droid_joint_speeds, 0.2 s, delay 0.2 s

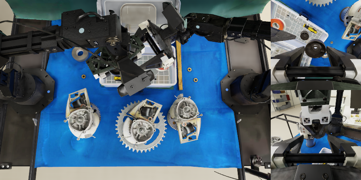R joints -27 3 25 -79 -59 63, 52 13 272, -50 86 -10, 86 50 -3, 63. L joints 4 12 -22 0 103 62, 26 65 268, -1 5 -100, -52 85 5, 54. Camera -156 9 784, 21 0 -98, 0 -100 0

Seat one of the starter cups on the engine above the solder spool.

[0.02, 0.03, 0.02, 0.05, -0.01, -0.05, 0.00, 0.01, 0.01, -0.02, 0.00, 0.02, 0.01, 0.80]
